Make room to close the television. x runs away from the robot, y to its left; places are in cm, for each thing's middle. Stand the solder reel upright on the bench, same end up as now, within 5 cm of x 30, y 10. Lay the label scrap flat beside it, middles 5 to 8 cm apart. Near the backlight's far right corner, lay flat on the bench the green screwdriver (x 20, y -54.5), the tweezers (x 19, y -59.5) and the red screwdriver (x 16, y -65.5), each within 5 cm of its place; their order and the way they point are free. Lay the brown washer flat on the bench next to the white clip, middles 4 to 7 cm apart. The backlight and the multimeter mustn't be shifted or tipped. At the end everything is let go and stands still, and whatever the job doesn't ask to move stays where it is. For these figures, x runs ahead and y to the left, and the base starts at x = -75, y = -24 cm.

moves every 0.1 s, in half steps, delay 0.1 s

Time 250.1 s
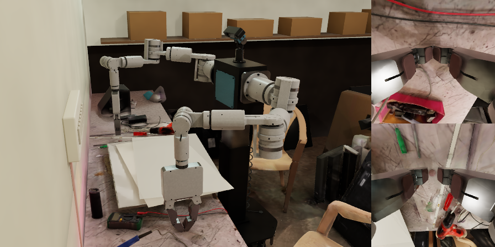C520 R393705768500600501487499599035e447595829 L499718541501600500597499524015e579608545 E500545

R501520498500500500513
R503522499
R502516501
R502514501
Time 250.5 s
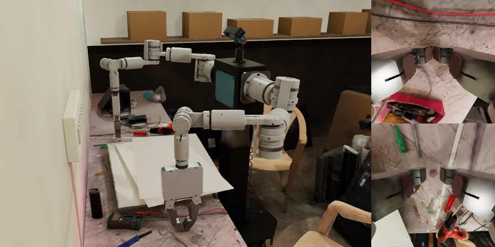C520 R393708768500600500487500599046e447596829 L499718541501600500597499524015e579608545 E500545

R502514501
R502514501
R500514500
R500510500500500500505
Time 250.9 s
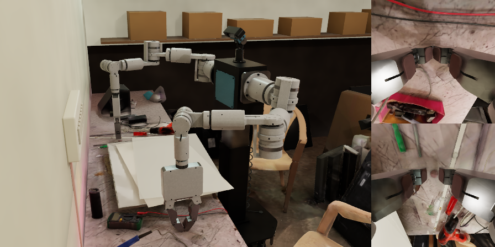C520 R394711767500600500487500599046e447597829 L499718541501600500597499524015e579608545 E500545

R500508500
R500508500
R501510503500500500507
R502510501
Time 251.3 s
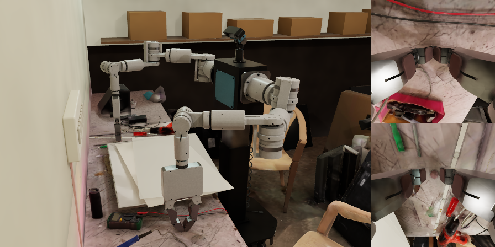C520 R394712767500600500486500599047e447598829 L499718541501600500597499524015e579608545 E500545

R500508500
R500506500500500500506
R499506502
R499506502
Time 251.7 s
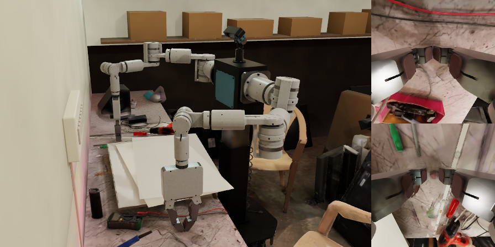C520 R394714767500600500487500599043e447599829 L499718541501600500597499524015e579608545 E500545

R502504501
R502504501
R499506502500500500507
R499506502
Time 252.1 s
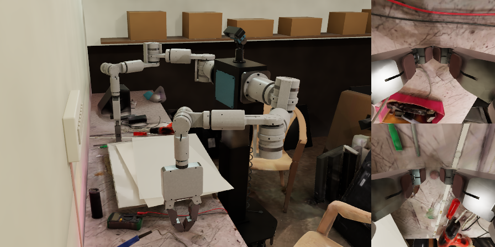C520 R394715767500600500486500599047e447600829 L499718541501600500597499524015e579608545 E500545

R500506500
R500506500500500500505
R502504501
R502504501
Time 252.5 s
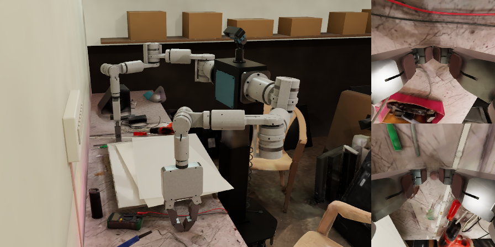C520 R394716767500600500486500599045e447600829 L499718541501600500597499524015e579608545 E500545

R499506502
R499506502
R500504500500500500505
hold
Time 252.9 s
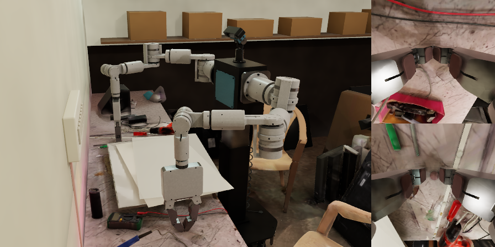C520 R394717767500600500486500599046e447601829 L499718541501600500597499524015e579608545 E500545

hold
hold
hold
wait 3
R500500500500500500492
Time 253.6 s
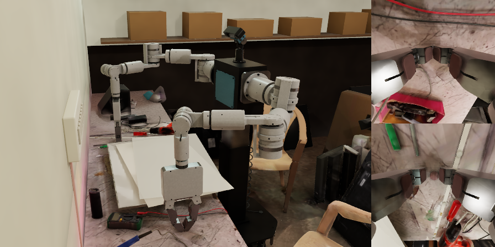C520 R394717767500600500486500599046e447601829 L499718541501600500597499524015e579608545 E500545

R500500500500500500492
R502502501501500498494
R500500500501500498490
R500500500
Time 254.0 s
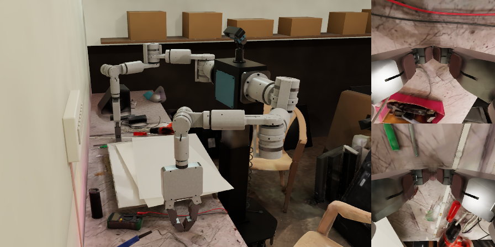C520 R393717767500600500486500599026e447601829 L499718541501600500597499524015e579608545 E500545

hold
hold
hold
hold
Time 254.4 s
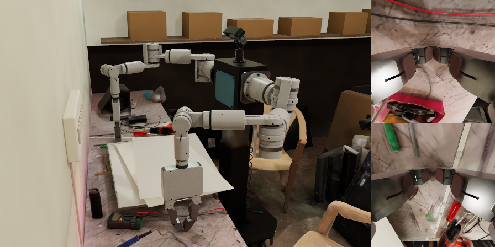C520 R393717767500600500486500599025e447601829 L499718541501600500597499524015e579608545 E500545

hold
hold
R500502500
hold
R500504500
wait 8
R500498500
R500494500
R500492500
R500490500
R500486500
R500484500
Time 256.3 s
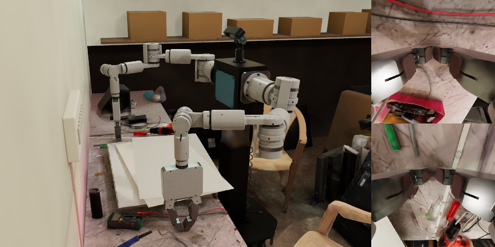C520 R393716767500600500486500599025e447600829 L499718541501600500597499524015e579608545 E500545

R500490500
hold
hold
hold
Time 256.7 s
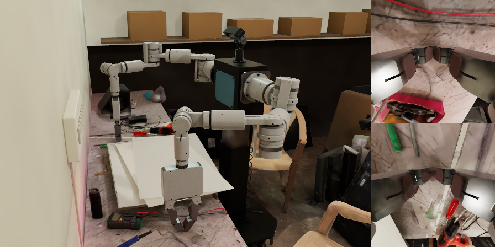C520 R393715767500600500486500599025e447599828 L499718541501600500597499524015e579608545 E500545

R497488497
R496476494
R494472493
R493478495
R489484491498498504500
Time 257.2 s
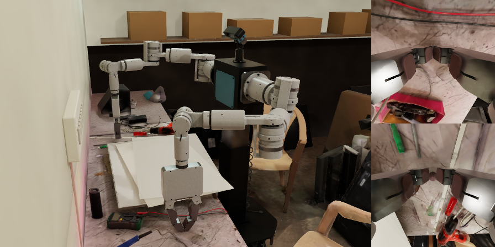C520 R393711767500600500486500599025e447598827 L499718541501600500597499524015e579608545 E500545

R484484485
R485484483500498504500
R484484481
R483484482500498504500
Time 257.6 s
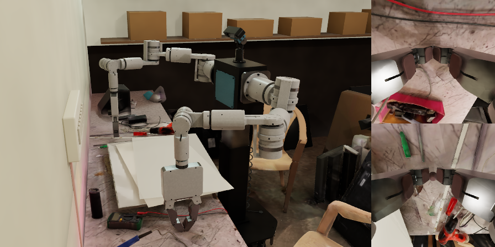C520 R390707764498600500485500599025e447596825 L499718541501600500597499524015e579608545 E500545

R485486483498498506500
R488488487
R488494487500500504500
R483498482500498506500
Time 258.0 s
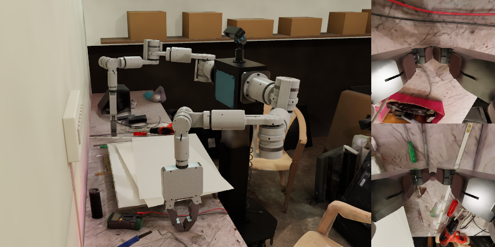C520 R387705761495600499484500599025e447595823 L499718541501600500597499524015e579608545 E500545

R481498477498496506500
R482500480498498504500
R482500480500498506500
R480498479500498506500
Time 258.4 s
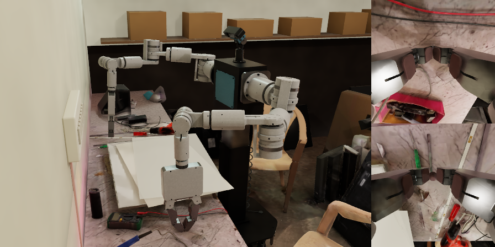C520 R383704757491600498483500598025e447594820 L499718541501600500597499524015e579608545 E500545

R480498479500498506500
R489500485
R490500487499498502500
R485498483498498504500
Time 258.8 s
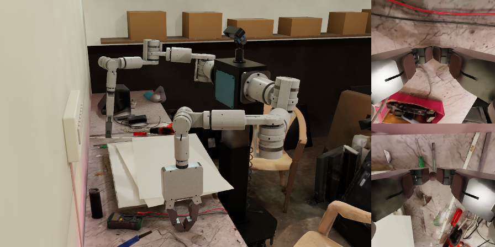C520 R380704753487599498481500598025e447594818 L499718541501600500597499524015e579608545 E500545

R483498478498498506500
R482500480500496506500
R480498479500496506500
R482498480498498506500
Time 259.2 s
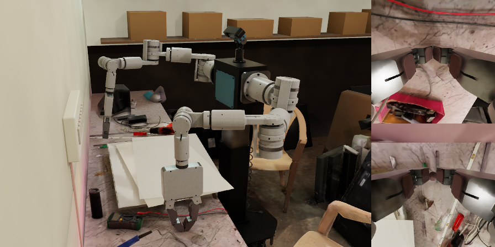C520 R376703749483598496479500598025e447594816 L499718541501600500597499524015e579608545 E500545

R482500480498498506500
R490500487
R491500485500498504500
R487502479
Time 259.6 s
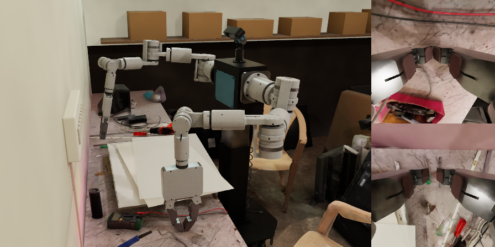C520 R372703745479598495477500597025e447595814 L499718541501600500597499524015e579608545 E500545

R486502477498498506500
R486502475498498506500
R487502479500498506500
R486502477500496506500
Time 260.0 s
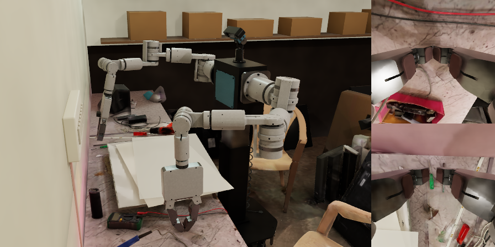C520 R369703740475597494476500597025e447595811 L500718541501600500597499524015e579608545 E500545

R485502479500496506500
R493502486
R497502486
R499506480
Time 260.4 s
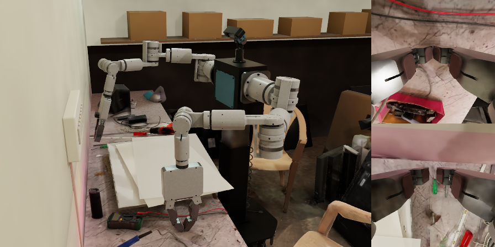C520 R367703736472596493474500597025e447596809 L500718541501600500597499524015e579608545 E500545

R500508478
R499506480
R499504482
R500504483
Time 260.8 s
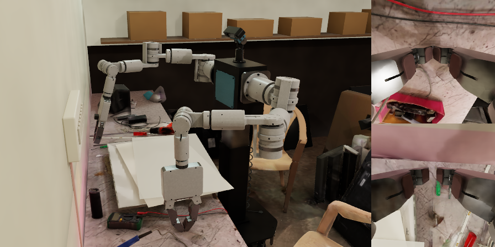C520 R367705733472596493474499597025e448596805 L499718541501600500597499524015e579608545 E500545

R500504485
R499504487
R501504487
R500504489
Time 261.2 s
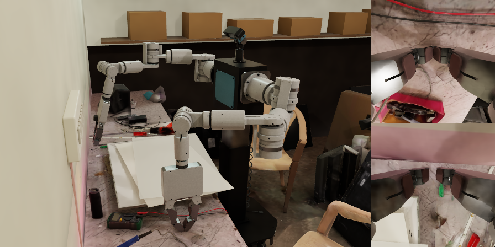C520 R366706730472596493474499597025e448597801 L499718541501600500597499524015e579608545 E500545

R499502491
R500502494
R500502494
R500502494
